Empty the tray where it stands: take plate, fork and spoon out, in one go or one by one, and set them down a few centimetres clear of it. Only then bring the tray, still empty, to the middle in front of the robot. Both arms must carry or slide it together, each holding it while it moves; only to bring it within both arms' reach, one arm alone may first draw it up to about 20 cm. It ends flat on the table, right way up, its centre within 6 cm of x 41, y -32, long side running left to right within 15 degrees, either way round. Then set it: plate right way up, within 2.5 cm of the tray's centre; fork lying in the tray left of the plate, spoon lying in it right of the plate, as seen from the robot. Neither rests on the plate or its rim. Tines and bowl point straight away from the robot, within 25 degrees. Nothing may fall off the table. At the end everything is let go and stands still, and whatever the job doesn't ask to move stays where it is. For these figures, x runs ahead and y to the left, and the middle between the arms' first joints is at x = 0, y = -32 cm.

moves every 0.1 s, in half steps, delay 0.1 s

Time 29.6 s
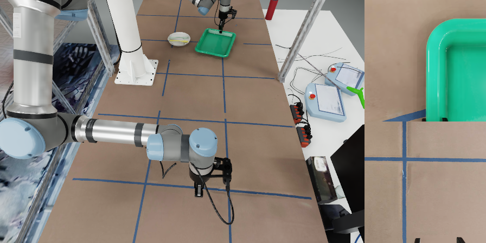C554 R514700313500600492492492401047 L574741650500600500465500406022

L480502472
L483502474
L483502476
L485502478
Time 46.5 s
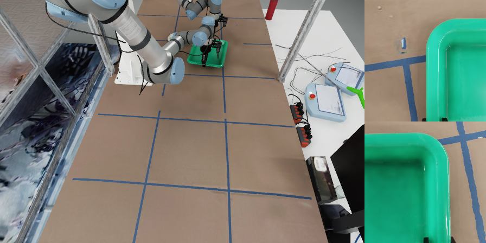C554 R535737542500600500476500403027 L552737615500600500476500403021

R482502452 L472500457
R484500454 L475500459500496500490
R484500456500496500490 L475500459
R484500456 L475500459500496500490
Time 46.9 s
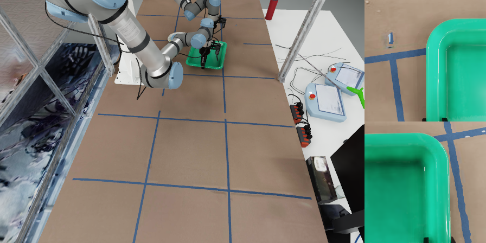C554 R533737537500600500478500403026 L549737610500600500478500403021

R484500454500496500490 L473500459
R482500454 L472500457500496500490
R482500454500496500490 L472500457500496500490
R482500452 L472498457500494500490
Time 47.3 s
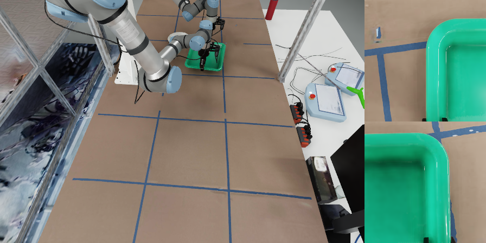C554 R531737532500600500479500402026 L546737606500600500479500402021

R482500452500496500490 L472498457
R484500456 L475498459
R484500456500496500490 L475500459
R484500456 L475500459500496502490
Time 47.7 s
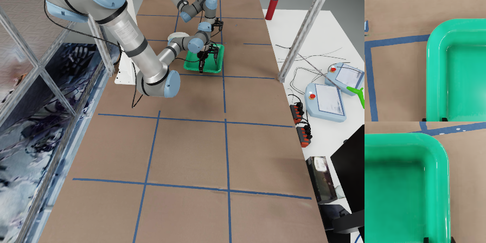C554 R529737527500600500480500402026 L543737601500600500481500402021

R484500454500496500490 L472500457
R482500454 L472500457500496500490
R482500454500496500490 L472500457
R482500454 L472500457500496500490
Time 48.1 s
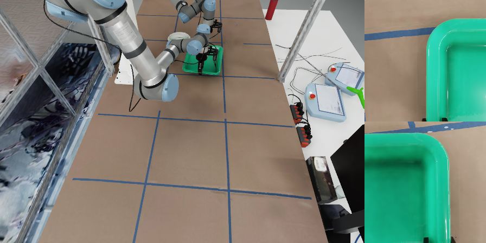C554 R527737522500600500482500402026 L540737596500600500482500402021

R482500454500496500490 L472498457
R484500456 L473498459500496500490
R484498456500496500490 L473498459
R484498454 L472500457500496500490
